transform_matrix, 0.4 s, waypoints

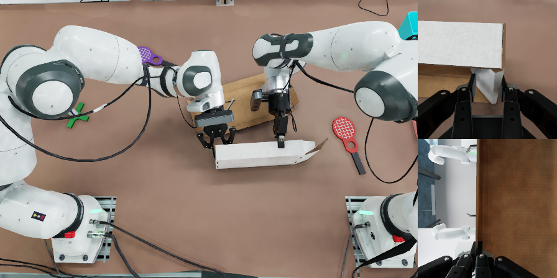R 220 -176 145, -100 3 -7, 7 0 -100, 4. L 210 27 81, -77 -14 -62, -15 99 -3, 36. Camera -65 22 1036, 33 4 -94, 1 -100 -4
right matrix: 0.026 0.073 -0.997 0.220 1.000 0.002 0.026 -0.176 0.004 -0.997 -0.073 0.145; gripper: 0.004
left matrix: -0.617 -0.150 -0.773 0.210 -0.067 0.988 -0.138 0.027 0.784 -0.033 -0.620 0.081; gripper: 0.036

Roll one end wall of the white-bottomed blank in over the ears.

right matrix: 0.019 0.170 -0.985 0.222 1.000 -0.016 0.016 -0.173 -0.013 -0.985 -0.170 0.115; gripper: 0.000
left matrix: -0.617 -0.052 -0.786 0.206 -0.033 0.999 -0.040 0.015 0.787 0.001 -0.617 0.080
